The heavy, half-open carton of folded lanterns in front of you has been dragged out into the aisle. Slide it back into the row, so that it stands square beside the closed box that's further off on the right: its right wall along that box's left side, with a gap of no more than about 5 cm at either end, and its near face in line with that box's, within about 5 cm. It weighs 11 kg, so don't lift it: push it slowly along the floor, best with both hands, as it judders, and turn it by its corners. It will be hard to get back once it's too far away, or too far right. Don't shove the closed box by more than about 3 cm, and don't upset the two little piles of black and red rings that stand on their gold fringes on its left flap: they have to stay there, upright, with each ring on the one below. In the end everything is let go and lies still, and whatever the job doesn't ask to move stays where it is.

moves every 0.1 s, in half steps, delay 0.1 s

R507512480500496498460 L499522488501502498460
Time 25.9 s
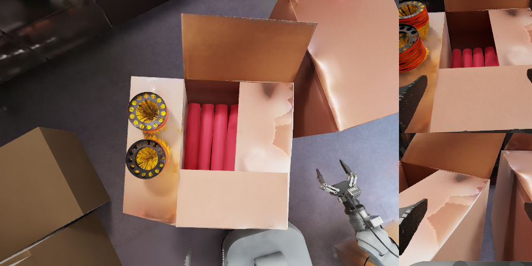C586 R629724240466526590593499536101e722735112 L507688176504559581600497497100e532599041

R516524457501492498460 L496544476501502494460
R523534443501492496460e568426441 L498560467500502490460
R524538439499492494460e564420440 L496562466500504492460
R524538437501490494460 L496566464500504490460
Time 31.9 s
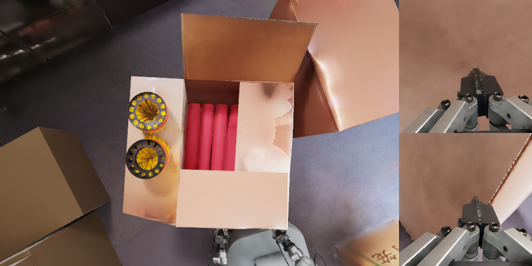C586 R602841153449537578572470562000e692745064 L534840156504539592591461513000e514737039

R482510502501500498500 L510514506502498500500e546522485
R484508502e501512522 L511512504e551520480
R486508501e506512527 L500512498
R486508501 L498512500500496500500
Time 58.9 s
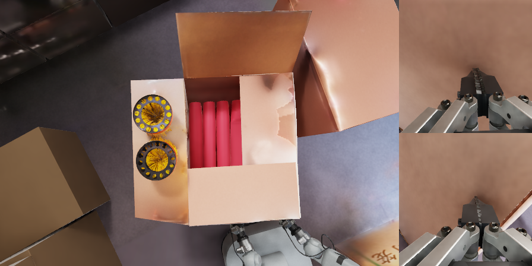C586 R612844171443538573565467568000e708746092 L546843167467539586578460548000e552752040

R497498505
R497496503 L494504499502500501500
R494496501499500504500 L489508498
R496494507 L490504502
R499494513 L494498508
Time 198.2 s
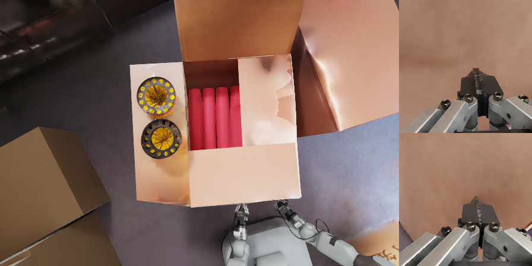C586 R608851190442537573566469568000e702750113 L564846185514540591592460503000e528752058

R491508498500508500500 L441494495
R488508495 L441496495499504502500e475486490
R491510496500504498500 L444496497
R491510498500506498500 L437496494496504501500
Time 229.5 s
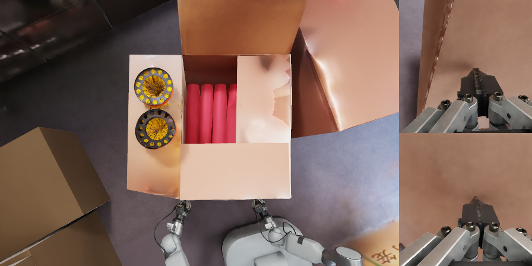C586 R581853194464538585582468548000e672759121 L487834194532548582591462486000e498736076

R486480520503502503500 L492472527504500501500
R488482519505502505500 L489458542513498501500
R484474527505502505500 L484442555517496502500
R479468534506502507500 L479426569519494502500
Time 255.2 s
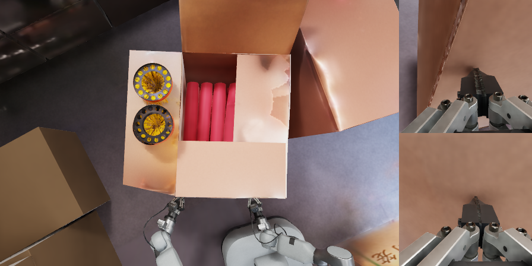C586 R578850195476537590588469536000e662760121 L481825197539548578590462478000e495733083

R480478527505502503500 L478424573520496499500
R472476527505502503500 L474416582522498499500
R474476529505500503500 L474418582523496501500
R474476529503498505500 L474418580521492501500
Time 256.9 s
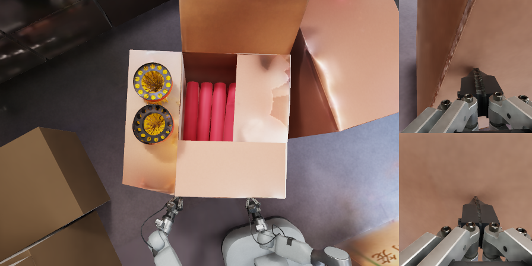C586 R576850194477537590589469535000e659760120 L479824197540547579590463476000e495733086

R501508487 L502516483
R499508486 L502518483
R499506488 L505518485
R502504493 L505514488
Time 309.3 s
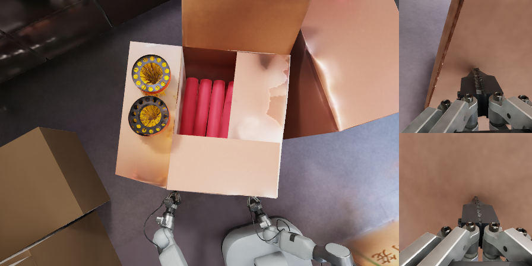C586 R573851197462531587582468547000e661759125 L470828205521548585593462498000e498736084

R500500500500500500500 L500500500500500500500
R500500500 L500500500
R499496504 L496482517
R499496504 L498492507
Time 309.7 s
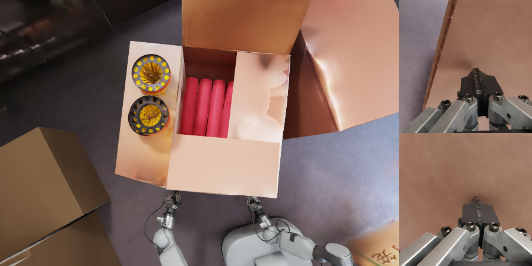C586 R573851196462531587582468547000e661759125 L471829204522549584592462498000e498736084

R499498504 L497494503
R499498506 L497494503
R499498506 L496496501
R499498504 L496498501
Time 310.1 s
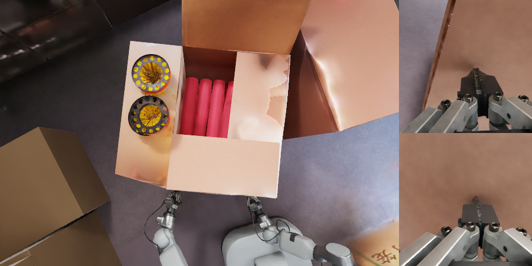C586 R573851197462531587582468547000e661759125 L471828205522549585592462498000e498736084

L496498501
hold
R499502494 L496504493
R497504488 L495510487
R494506485 L496514484
R494506483 L499514486
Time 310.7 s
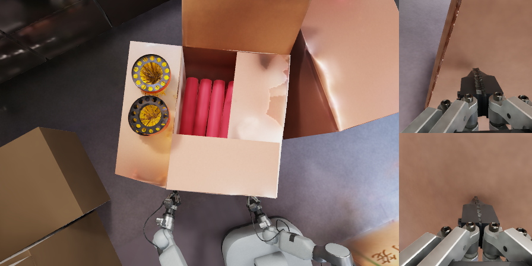C586 R573851196462531587582468547000e661759125 L470829203521548585593462498000e498736084

R494506485 L504512489
R496506484 L502512489
R494504485 L504512489
R495504487 L502512489
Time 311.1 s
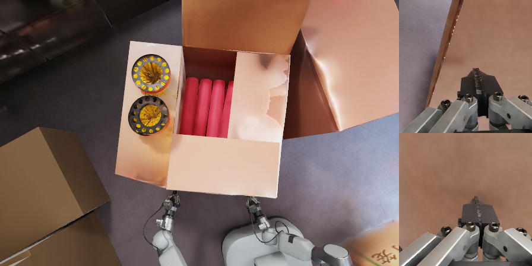C586 R572852194463531587582468547000e659759124 L469831201521548585593462498000e499737084

R496502491 L505508495
R499502494 L504504499
R499502494 L506502501
R497500495 L506502501
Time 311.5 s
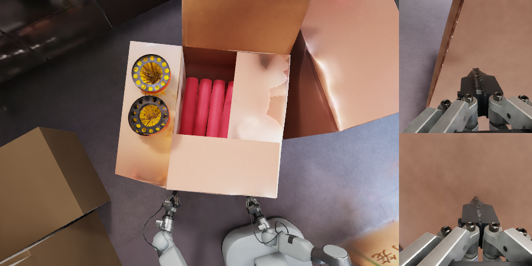C586 R572852193462531587582468547000e659759123 L469832200521548585593462499000e499737085

R497500495 L504502501
R497500497 L504502501
L504502501
hold
hold
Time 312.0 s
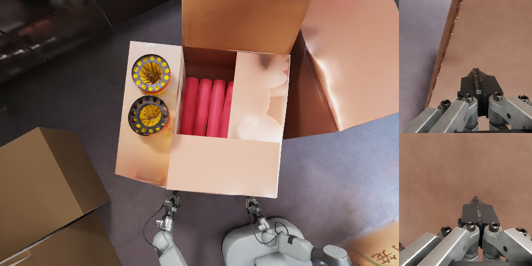C586 R572852193462531587582468547000e659759123 L469832200521548585593462498000e499737085

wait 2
R513504509 L503492514
R527510518 L505482530
R522504524 L503476530
R510492526502504500500 L497478521504502501500
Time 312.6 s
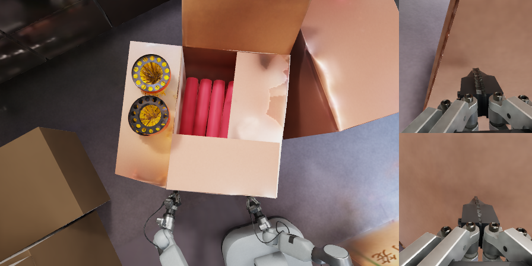C586 R574853194462531587582468548000e660759123 L470830203522549585592462498000e499737085

R493484522 L493482514
R491484521 L493484514
R491484521 L494466528506498501500
R493484520503502503500 L490446545515498501500
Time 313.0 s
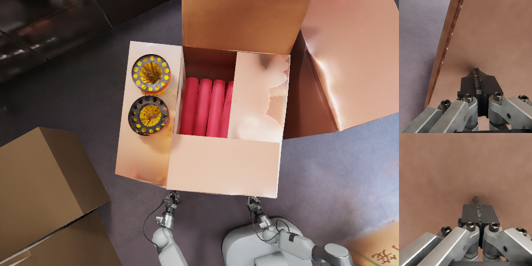C586 R573851197463531588583468546000e660759125 L470828205522548585593462497000e498736086

R492480527505502503500 L488426561518498500500
R489474533505502505500 L485406576523496501500
R487476532505502503500 L484396586525496500500
R485476532505502503500 L480386595527498500500
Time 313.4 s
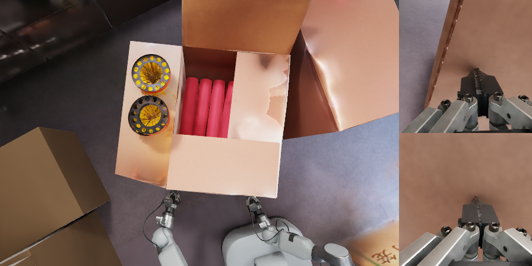C586 R573851197463530588583468546000e660759125 L470828206522549585593462498000e498736086

R487476532505502503500 L481390593527498500500
R500500500500500500500 L500500500500500500500
R500500500 L500500500500500500500
L498482519
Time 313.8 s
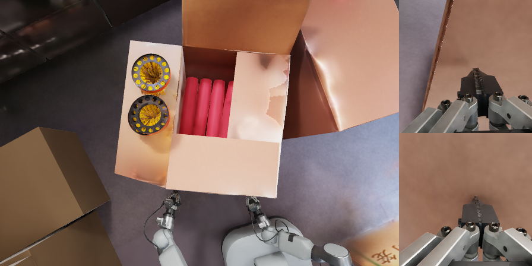C586 R572851197463530588583468546000e659759125 L471829204523549584592462497000e498736085

L493492506
L497502497
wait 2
R498502492 L496508491
R497504486 L494512485
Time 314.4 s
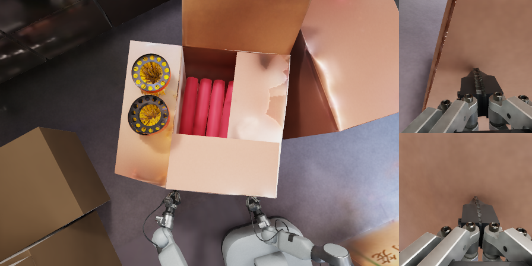C586 R572851197463530588583468546000e659759124 L470828205523548585592462496000e498736086

R496506484 L494514485
R497506488 L499512486
R498504490 L499510488
R498504490 L499510488
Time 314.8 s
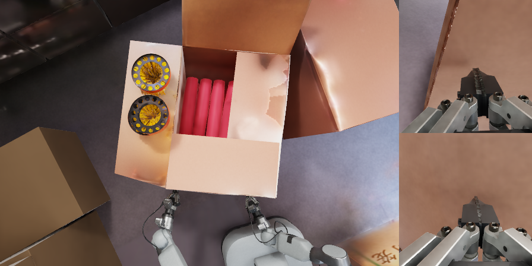C586 R571852194463530588583468546000e657759123 L470830202523548584593462497000e499737086

R498504490 L497512488
R500504492 L498510490
R501502496 L499504496
hold
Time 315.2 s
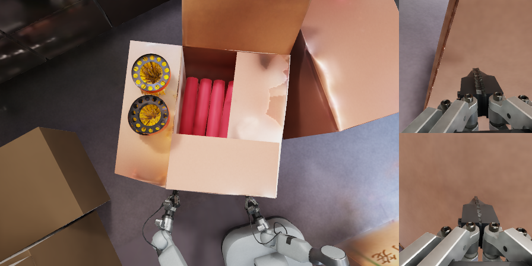C586 R571852192463530588583468546000e657759122 L469832200523549584592462497000e499737087

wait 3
R513504511 L499492515
R528508522 L501486529
R523502527500500498500 L499480531502492500500
R508492527499500496500 L500480525504484499500
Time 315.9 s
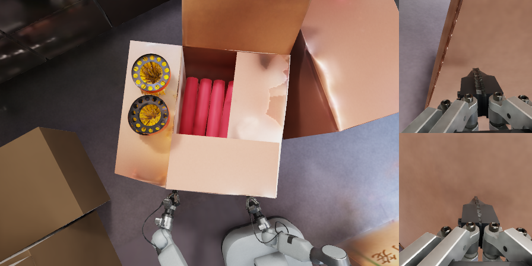C586 R575854195463531588582467546000e658759123 L468830205520548585593462500000e499737086

R489482521 L505482513502492500500
R488480519 L505482511
R493484520500502502500 L492462529508500500500
R494486520503502503500 L490442545516498500500
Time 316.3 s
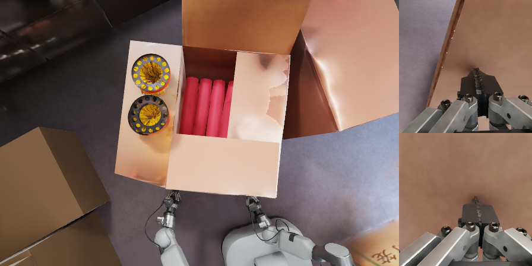C586 R573851197463531587582467547000e660759125 L469828206517548586592462503000e499737083

R490480527505502505500 L488422561519498502500
R488474534505502505500 L485402576523496501500
R485474532 L481392585525498500500
R483476531 L479382593529498501500
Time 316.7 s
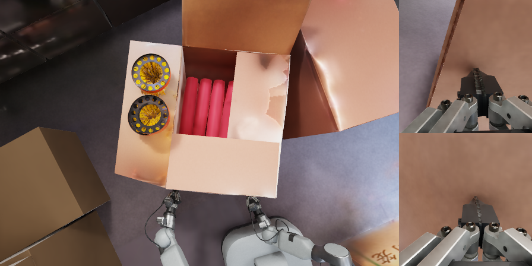C586 R573851197463531588583468546000e659759125 L469828206518549586593462503000e499737083

R483476531 L479384591529498501500
R500500500500500500500 L500500500500500500500
R500500500 L500500500
R499498504 L497484513
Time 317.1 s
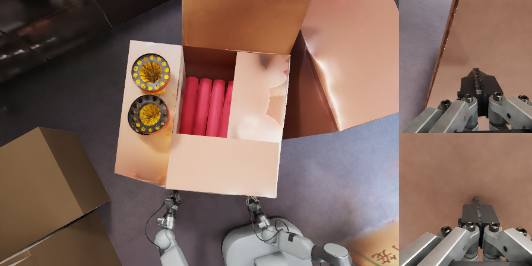C586 R572851197463530588583468546000e659759125 L469830204518550585593462503000e499737082

R501498504
R501498506
R501498506
R501498506
R501498506
R503500503
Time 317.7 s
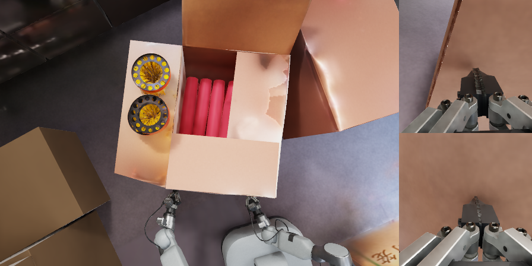C586 R572850197462531587582468547000e659759125 L469829205518549586593462502000e499737082

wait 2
R499502494 L498508492
R497504488 L497512486
R496506484 L496514484
R496506482 L499512488
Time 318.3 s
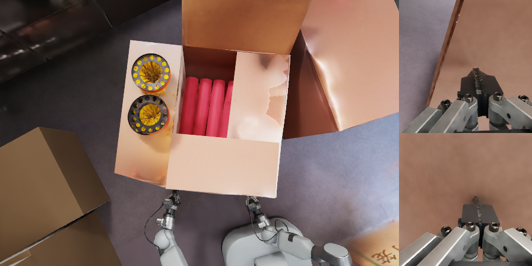C586 R572851196463530588583468546000e659759125 L468830203518549586593462502000e499737083

R494506483 L500512490
R491504481 L500512490
R491504481 L500512490
R492504483 L500510492
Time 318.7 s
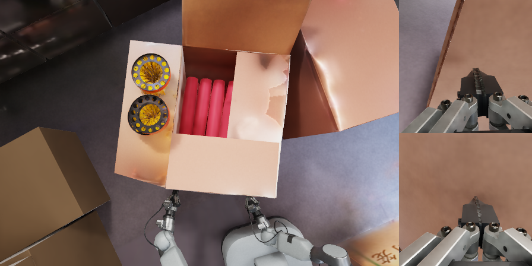C586 R571851195463530588583468546000e658759124 L468832201518548586593462502000e499737083

R495504489 L501506496
R496502491
R496500493
R496500491
